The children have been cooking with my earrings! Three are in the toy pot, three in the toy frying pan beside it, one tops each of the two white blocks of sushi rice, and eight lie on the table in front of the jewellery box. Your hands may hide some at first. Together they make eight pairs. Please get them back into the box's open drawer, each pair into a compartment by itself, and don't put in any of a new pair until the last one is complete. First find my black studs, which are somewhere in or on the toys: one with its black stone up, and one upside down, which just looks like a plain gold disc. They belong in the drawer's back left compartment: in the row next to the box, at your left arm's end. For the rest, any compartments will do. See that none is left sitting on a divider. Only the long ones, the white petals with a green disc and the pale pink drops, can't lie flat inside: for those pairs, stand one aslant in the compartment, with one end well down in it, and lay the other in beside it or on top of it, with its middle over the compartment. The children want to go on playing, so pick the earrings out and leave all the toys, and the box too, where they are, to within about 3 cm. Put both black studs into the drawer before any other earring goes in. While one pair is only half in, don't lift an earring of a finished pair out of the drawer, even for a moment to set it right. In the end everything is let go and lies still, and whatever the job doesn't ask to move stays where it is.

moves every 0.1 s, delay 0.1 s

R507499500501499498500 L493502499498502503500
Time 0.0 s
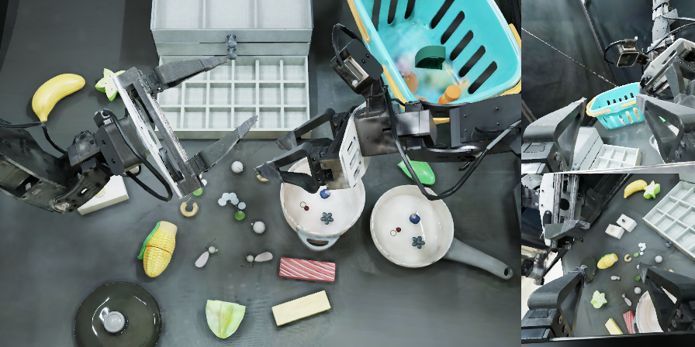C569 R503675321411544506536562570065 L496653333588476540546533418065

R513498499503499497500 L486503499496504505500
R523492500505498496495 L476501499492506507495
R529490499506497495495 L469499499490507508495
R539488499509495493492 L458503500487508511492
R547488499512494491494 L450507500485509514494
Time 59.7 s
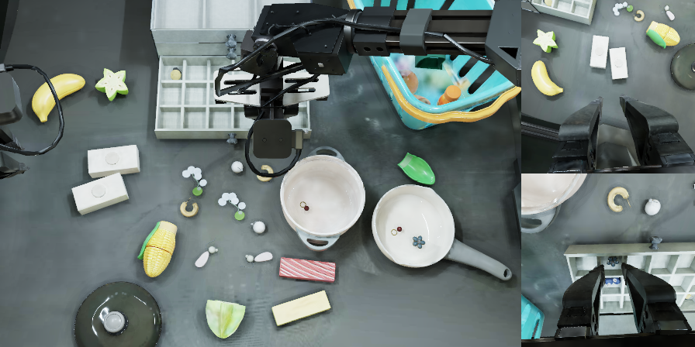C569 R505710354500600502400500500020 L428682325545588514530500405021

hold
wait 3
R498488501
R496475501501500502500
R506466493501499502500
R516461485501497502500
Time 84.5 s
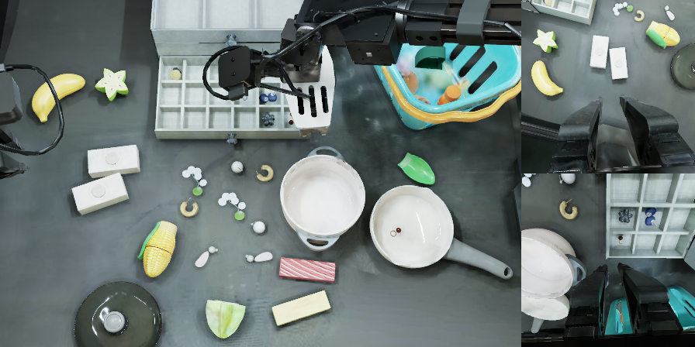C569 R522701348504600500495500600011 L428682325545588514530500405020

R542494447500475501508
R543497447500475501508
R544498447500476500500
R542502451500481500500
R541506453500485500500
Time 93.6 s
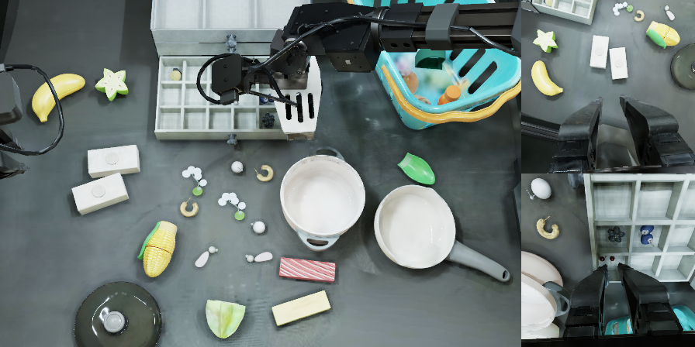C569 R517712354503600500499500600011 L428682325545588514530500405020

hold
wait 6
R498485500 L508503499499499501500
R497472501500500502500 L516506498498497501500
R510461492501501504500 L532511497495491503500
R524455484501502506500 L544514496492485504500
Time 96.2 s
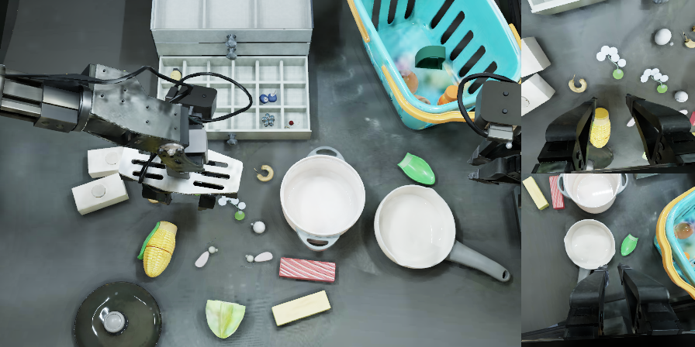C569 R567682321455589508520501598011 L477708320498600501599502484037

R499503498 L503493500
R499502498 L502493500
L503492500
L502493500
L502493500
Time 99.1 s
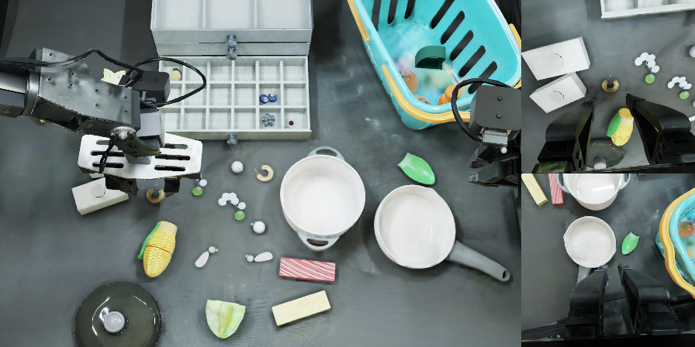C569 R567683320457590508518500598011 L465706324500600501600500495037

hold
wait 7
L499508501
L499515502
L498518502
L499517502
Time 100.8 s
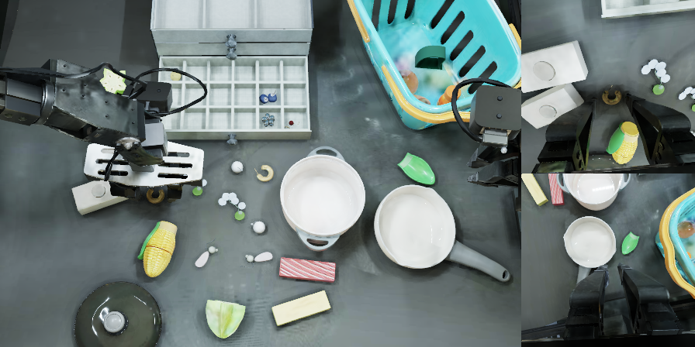C569 R567683320457590508518500598011 L465713324500600501600500496037

L499504501
L499504501
L498504501
L499504501
L499504501
L498504500
L498504501
L499504501
L499504501
L498504501
L498504501500501500463
L498504500500501500463
L497503501500500501476
L497503501500500501476
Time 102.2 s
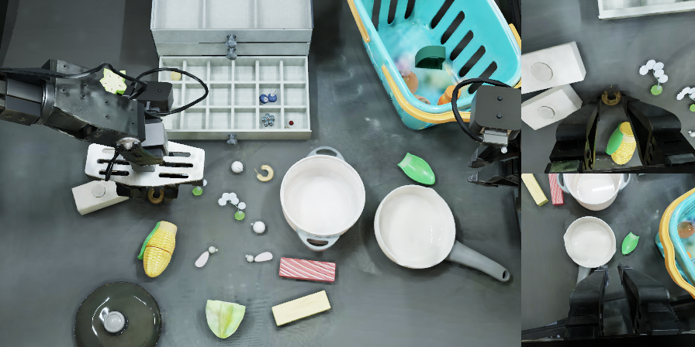C569 R567683320457590508518500598011 L466713324501600502600499495024

L497503501500500501476
L499494501500501500490
L502485501500501499490
L501479501500500500490
L501474501500500500490
L504479501
L505486501
L506491501
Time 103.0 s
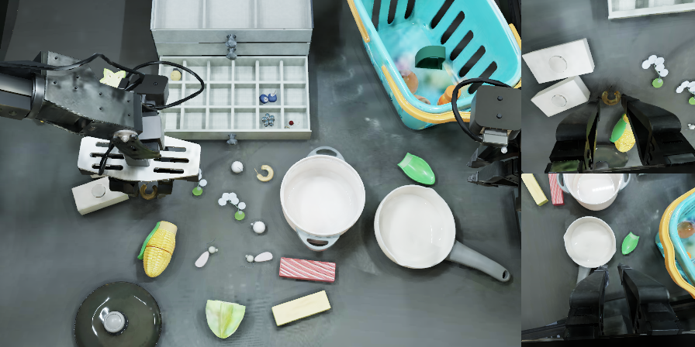C569 R567683320457590508518500598011 L464708324497600501600503495024

L506492501
L506492501
L506492501
L505494501
L503497501
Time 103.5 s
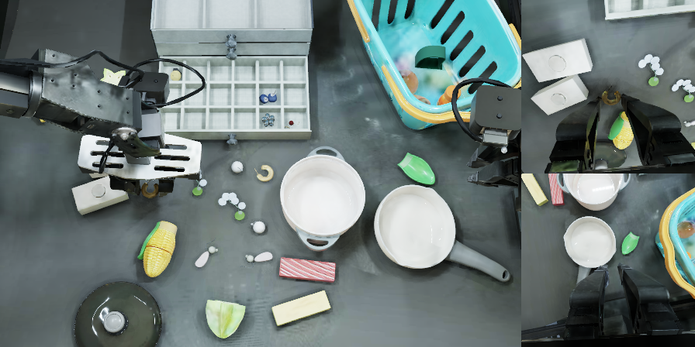C569 R567683320457590508518500598011 L465707324499600501600501495024

hold
hold
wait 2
L504498508
L507497516
L513494530
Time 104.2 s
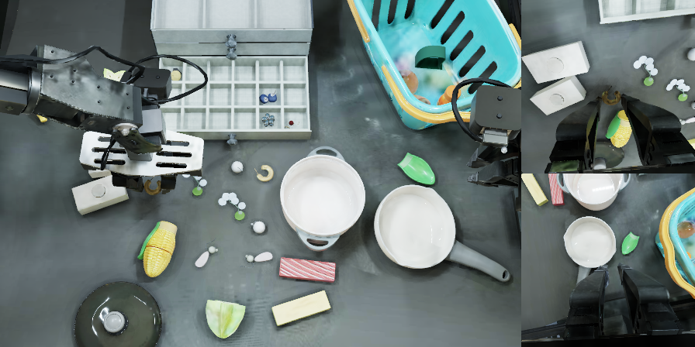C569 R567683320457590508518500598011 L466705326500600502600500495024

L516495540500498501490
L519494548499496502490
L521493551499495502490
L518495546500496501490
L516497539
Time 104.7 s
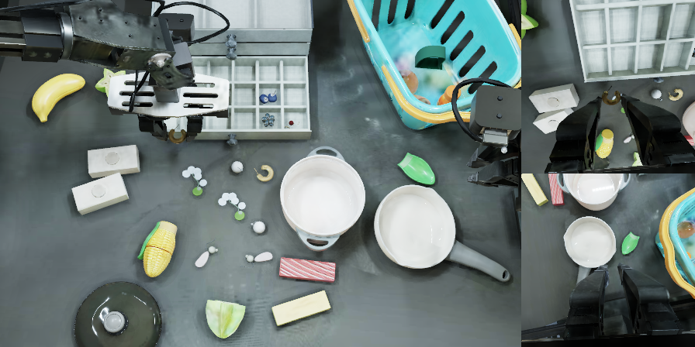C569 R567683320457590508518500598011 L475700345501600501600499499024

L512504526
L507509517
L503509508
L502506503
L501504501
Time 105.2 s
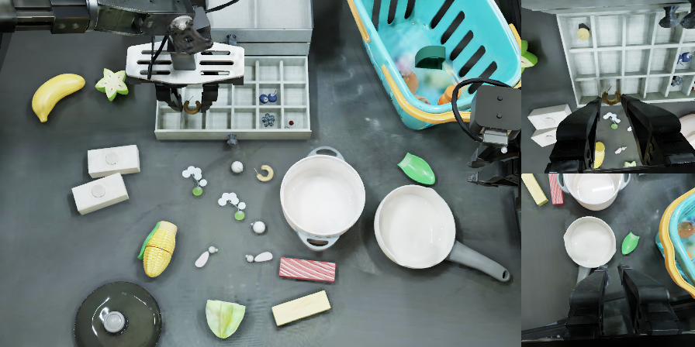C569 R567683320457590508518500598011 L479701354501600501600499500024

L501504500
L500504500
L500504500
L500502500
hold
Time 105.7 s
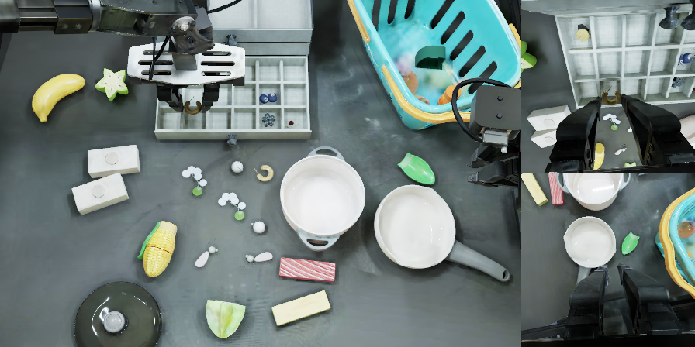C569 R567683320457590508518500598011 L479701354500600501600500500024

hold
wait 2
L501506498
L501513496
L501515495
L498513495
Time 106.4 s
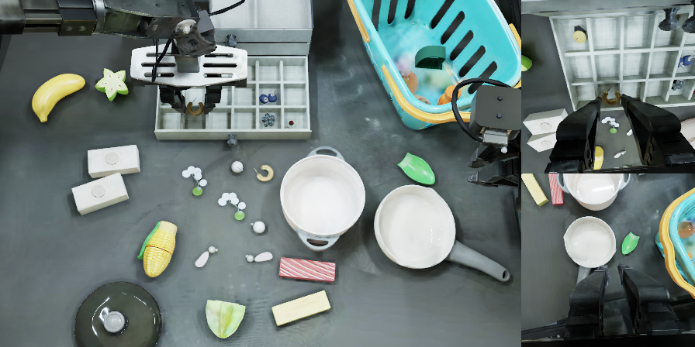C569 R567683320457590508518500598011 L480704355501600502600499500024

L497509495
L497506495
L497504495499500502514
L497504495499500502505
L497503495
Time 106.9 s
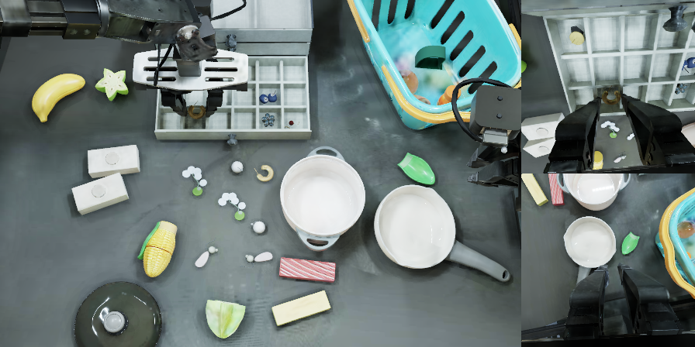C569 R567683320457590508518500598011 L480706355501600502600499500028

L498502495
L498502495
L498502497
L498501498
hold
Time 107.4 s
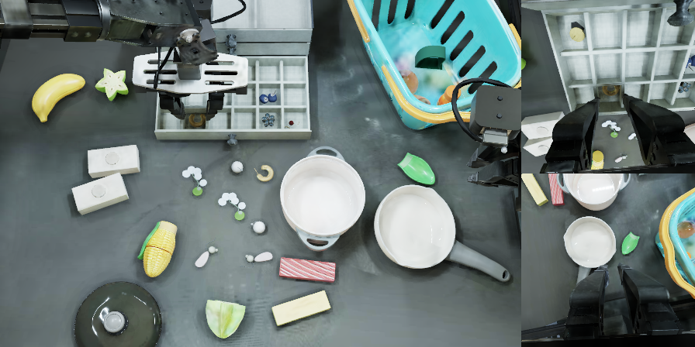C569 R567683320457590508518500598011 L479706354500600501600500500029

hold
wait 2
L506489498501500499500
L513478496501500497500
L526481485501489498500
L536487477501477499500
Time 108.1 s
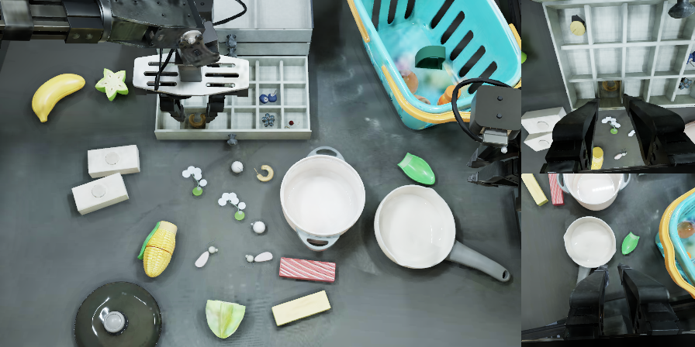C569 R567683320457590508518500598011 L480705352499600501600501503029

L536493475500467499506
L531496479500462499506
L529496483501459499507
L528496484501458499500
L532499480501465499500
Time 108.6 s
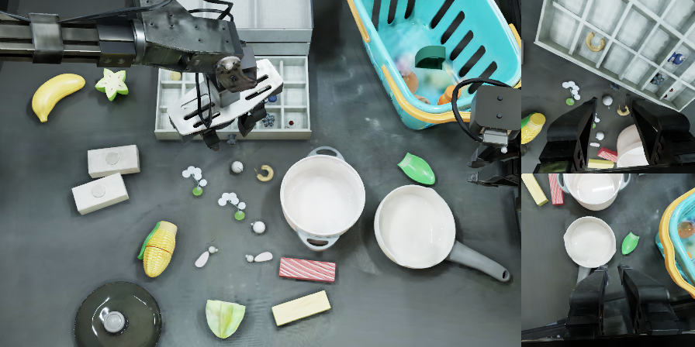C569 R567683320457590508518500598011 L493703342498600501581501558036

L536501476501473499500
L529506482500486499500
L520509488500496499500
L510505497
L507500501
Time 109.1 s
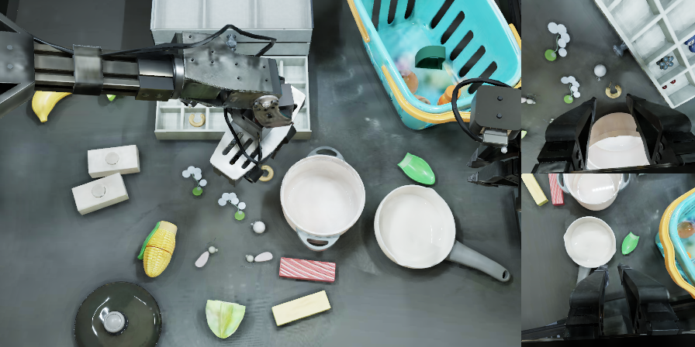C569 R567683320457590508518500598011 L503706334497600501561501580037

L506496503
L505495503
L505495502
L505495502
L504496502
L502497501
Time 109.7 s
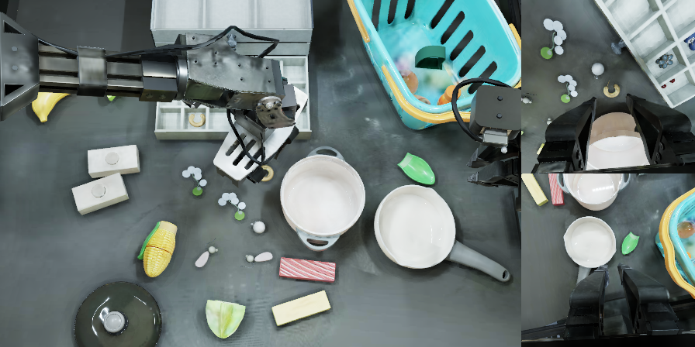C569 R567683320457590508518500598011 L504706334498600501560500580037

L501498501
hold
L501498501
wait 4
L500507499
L500514498
L499519499
L496524499
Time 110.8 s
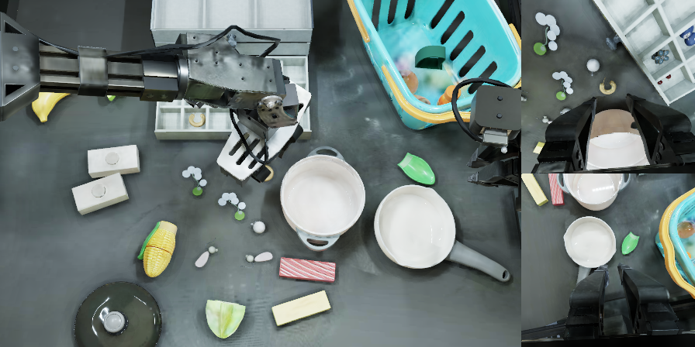C569 R567683320457590508518500598011 L506707334500600502560498580037

L495522499
L494519499
L494514499
L495511499
L495509499
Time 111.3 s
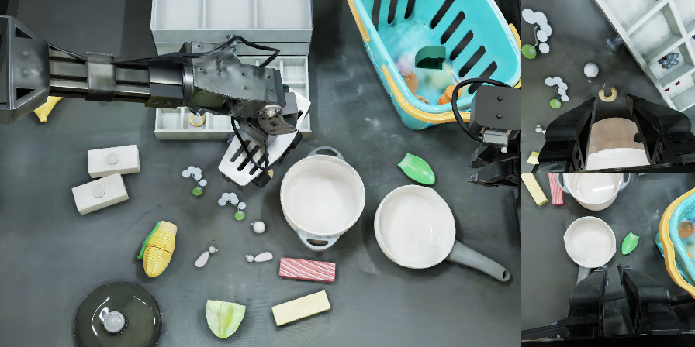C569 R567683320457590508518500598011 L506711334501600502560498580037

L495508499
L495507499
L494508499
L495507499
L498504500
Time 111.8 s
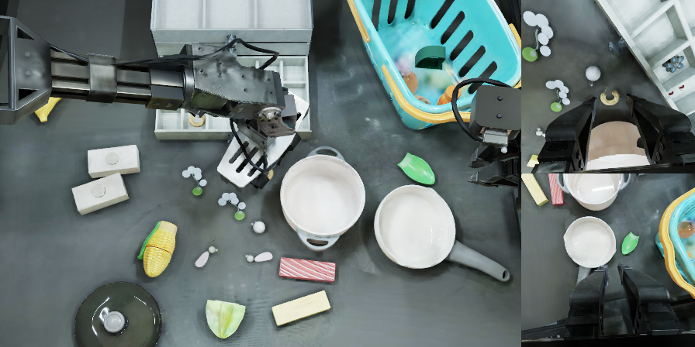C569 R567683320457590508518500598011 L505713334500600502560499580037

L499502499
L499502500
L499502500
L499502500
L498503500
L498503500
L499502500
L499502500
L499502500
L498503500
L498503499
L499502500
L499502500
L499502500500500500462
L499502500500500500462
L499502500500500500476
L498502500500500500477
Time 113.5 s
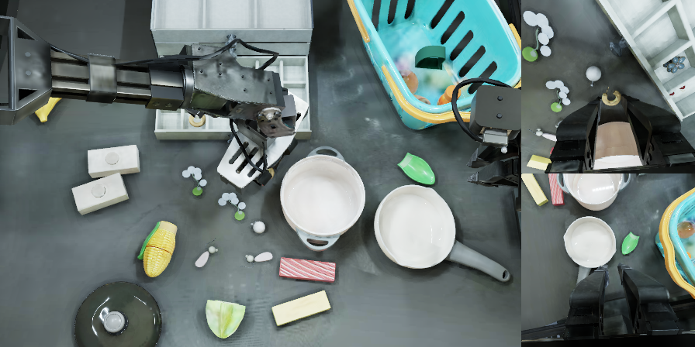C569 R567683320457590508518500598011 L505713334500600501560499580024

L498502500500500500477
L501492500
L503483501500500499490
L501477500
L502472501500500499490
L504474501
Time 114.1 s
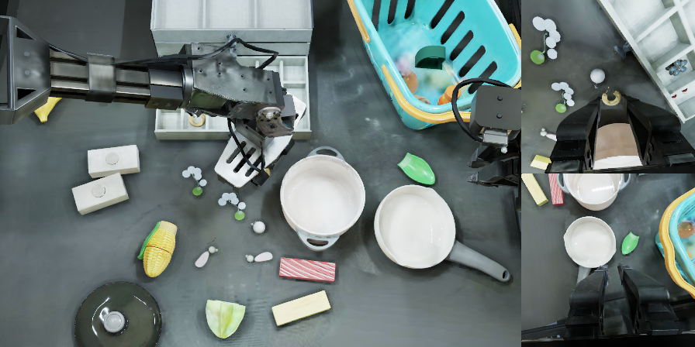C569 R567683320457590508518500598011 L503712333497600501560501580024

L506478502501500497490
L507483502501500496490
L507483501501500496490
L507483501501500496490
L507483501501500496490
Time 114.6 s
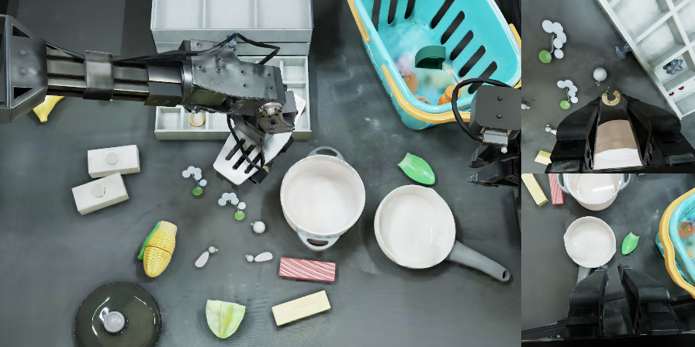C569 R567683320457590508518500598011 L503709333496600501560502580024

L506487501501500497490
L503493500
L502497500
hold
hold
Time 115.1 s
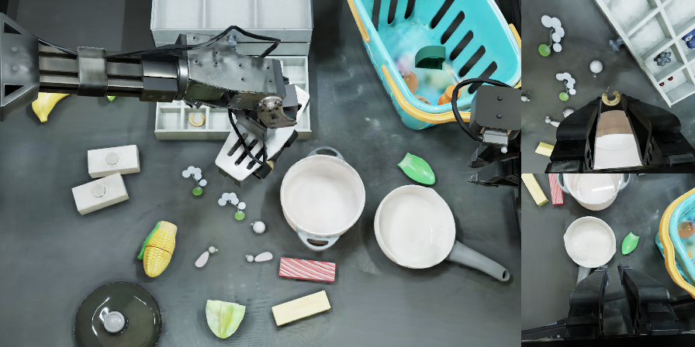C569 R567683320457590508518500598011 L505706334499600502560499580024

hold
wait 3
L491499505499504500490
L482497512499507500490
L471495520500521500490
L464494527500532501490
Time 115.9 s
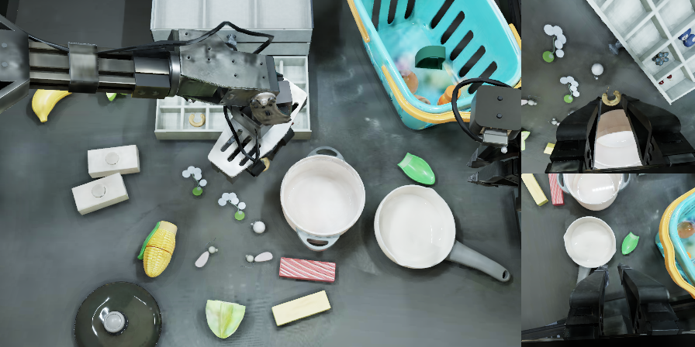C569 R567683320457590508518500598011 L502704335500600502567499574024

L465495527500538501490
L467497525500541501490
L465497524500541501490
L461496526500539501490
L463504525500526501490
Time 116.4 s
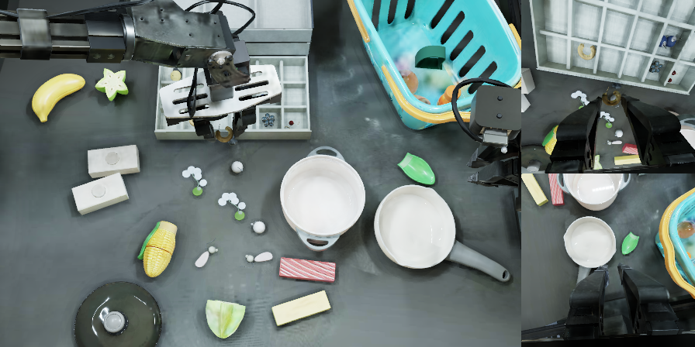C569 R567683320457590508518500598011 L489700344500600502598499518024

L466513523500513501490
L478519515499505501490
L487522508
L492519503
L494517501
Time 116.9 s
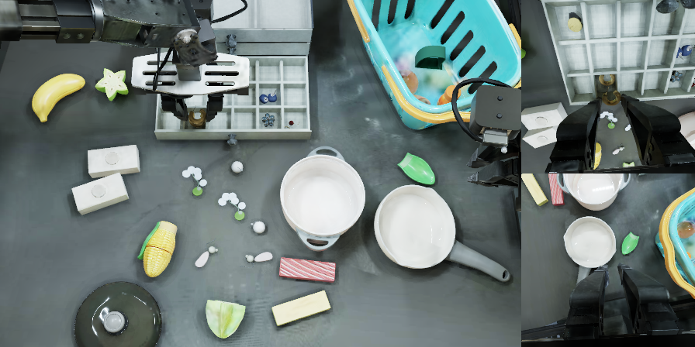C569 R567683320457590508518500598011 L480703351502600502600498500024

L493515501499500503490
L493514501499500503490
L492514501499500504514
L493513501499500503505
L493513501499500503500
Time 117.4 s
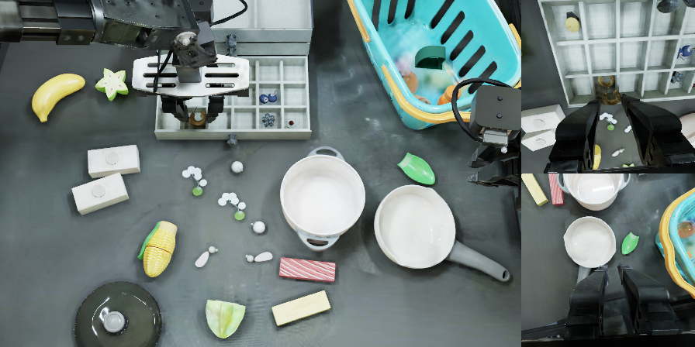C569 R567683320457590508518500598011 L481704351503600502600497500028

L493513500499500503500
L494509501
L497505502
L498503502
hold
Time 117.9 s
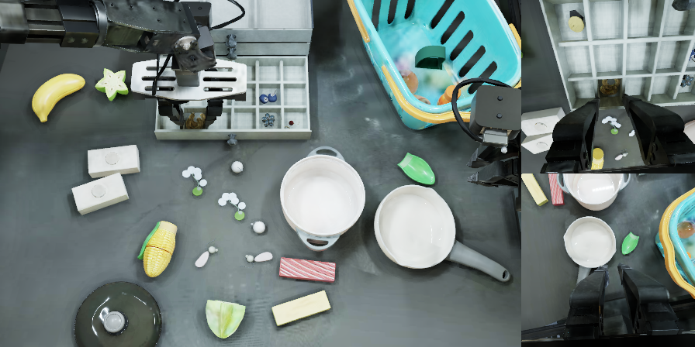C569 R567683320457590508518500598011 L479706351500600501600500500028

hold
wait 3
L504489496
L507480493501500499500
L513482482501514499500
L519487471500528499500
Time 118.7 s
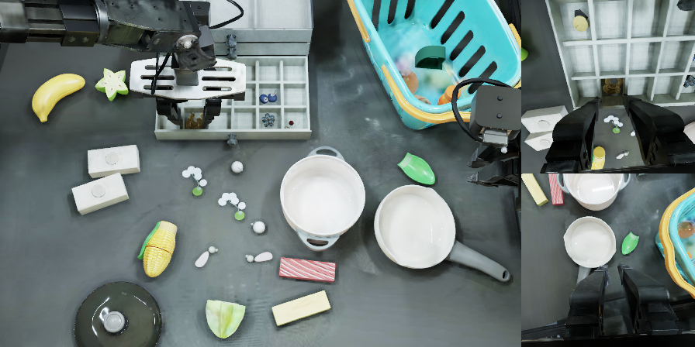C569 R567683320457590508518500598011 L479705351498600501600502498028

L519490469500538498500
L516492474500540498500
L513493481500541498500
L512494484500541499500
L512495485500541499505
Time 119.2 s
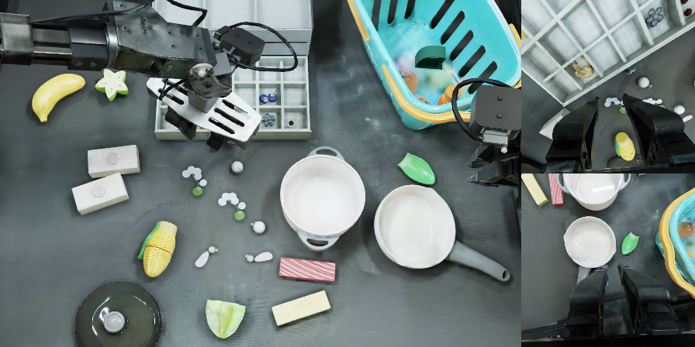C569 R567683320457590508518500598011 L483703341499600501582501442028

L512496484500541498505
L512496485500541498505
L512496486499541499500
L512496485499541499500
L511496485500541498500
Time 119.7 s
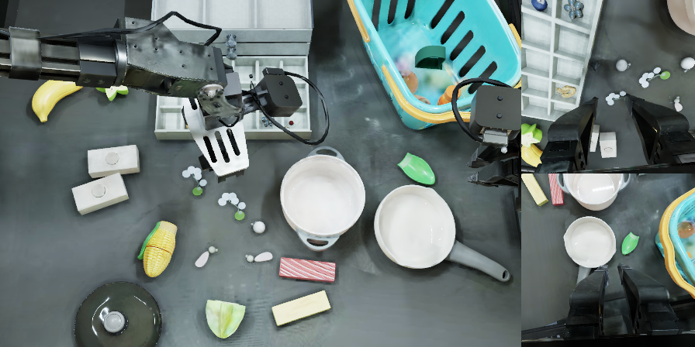C569 R567683320457590508518500598011 L485703335498600500528501404035

L512495484500541498500
L512496483500541498500
L514496481499541498500
L515496479499541498500
L518498473499537498500
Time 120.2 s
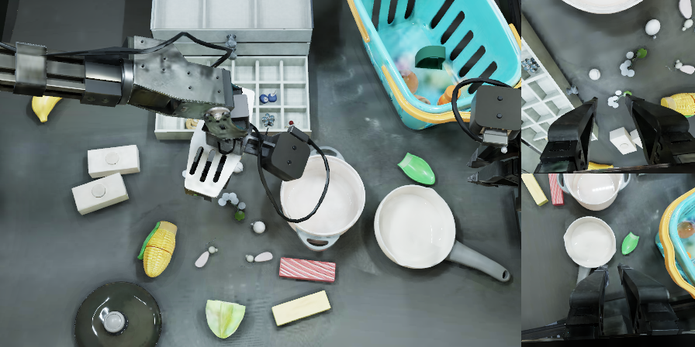C569 R567683320457590508518500598011 L488703330498600500463500407035

L520500467499534498500
L517504471499520498500
L513507478499508498500
L509504488
L508499494
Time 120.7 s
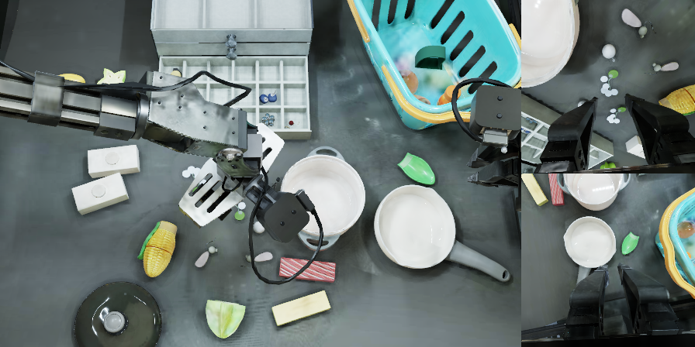C569 R567683320457590508518500598011 L491706321498600500432499426035

L507497494
L507496495
L507495495
L506495495
L505497495
L503498496
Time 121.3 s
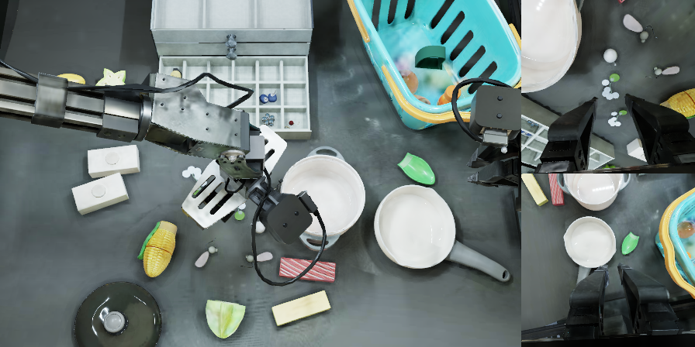C569 R567683320457590508518500598011 L493706320499600500432499426035

L502498498
hold
hold
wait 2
L499507500
L498515500
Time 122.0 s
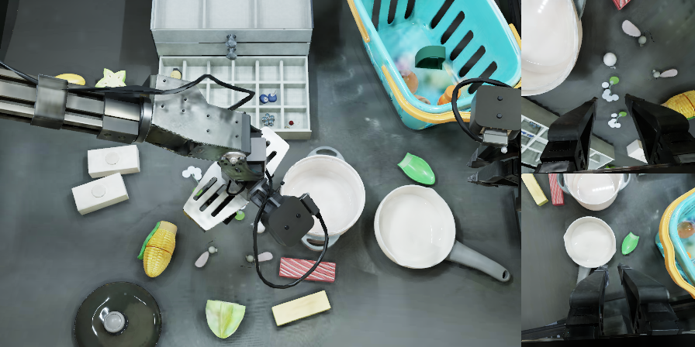C569 R567683320457590508518500598011 L493706319500600500432500427035

L498519500
L495522500
L495518500
L495515500
L494511500
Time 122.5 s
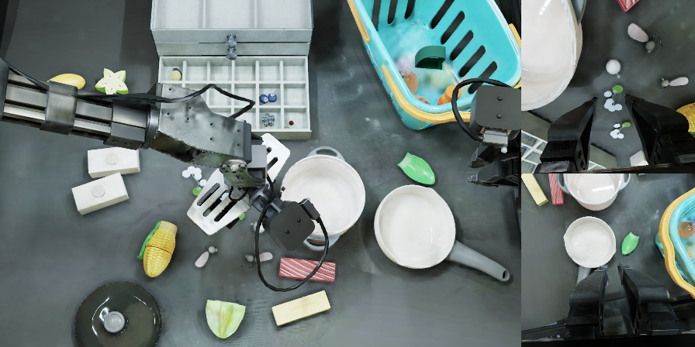C569 R567683320457590508518500598011 L494711319501600500432501427035

L494508500
L494506500
L495506500
L495506500
L495505500
L496504500
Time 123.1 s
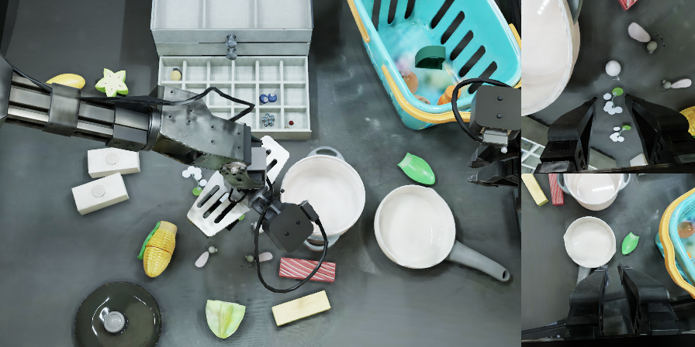C569 R567683320457590508518500598011 L494713319501600500432500427035

L497503500
L497503500
L497503500
L497503500
L497503500
L497503500
L497503500
L497503500
L497503500
L497503500500500501465
L497503500500500501465
L497503501501500501476
L497503501501500501476
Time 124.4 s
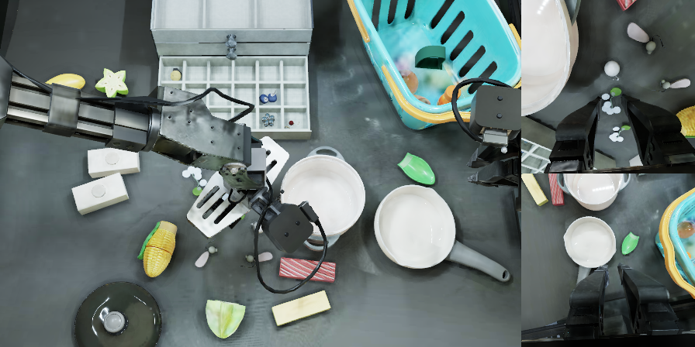C569 R567683320457590508518500598011 L494713319501600500432500427025

L498503501500501501476
L500493502500500500490
L502484501500500499490
L500479500
L501473501500501500490
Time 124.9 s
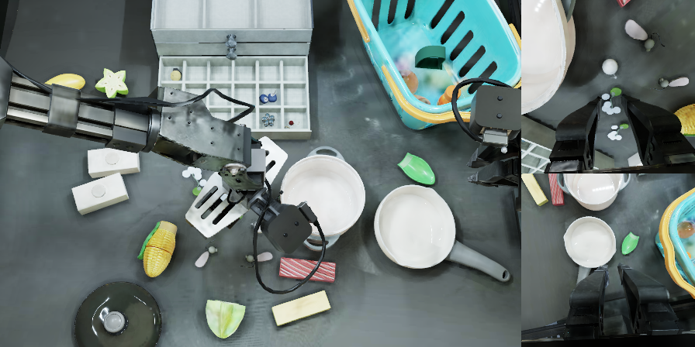C569 R567683320457590508518500598011 L493712319499600500432499426025

L503476501
L505482501
L507486501500500497490
L507487501500500496490
L507487501500500496490
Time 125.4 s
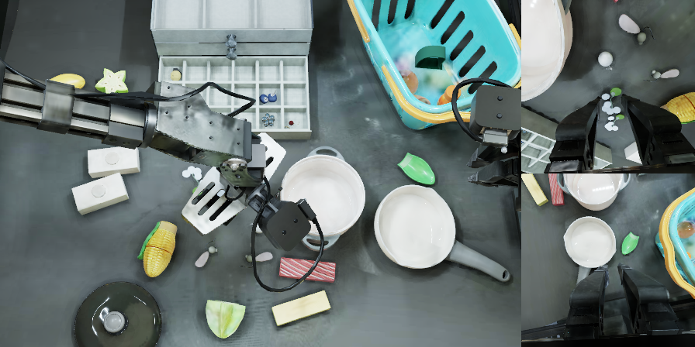C569 R567683320457590508518500598011 L492709319496600500432497426024

L505490501
L504494500
L502497500
hold
hold
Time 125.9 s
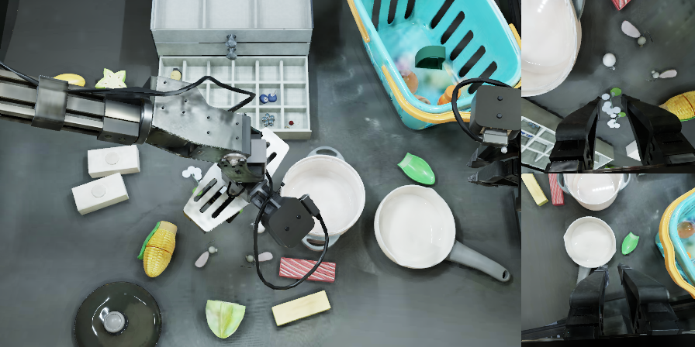C569 R567683320457590508518500598011 L493706319499600500432499426024

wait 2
L500491500
L500481500
L499462502500497497490
L499450504500494494490
L489456525499485485490
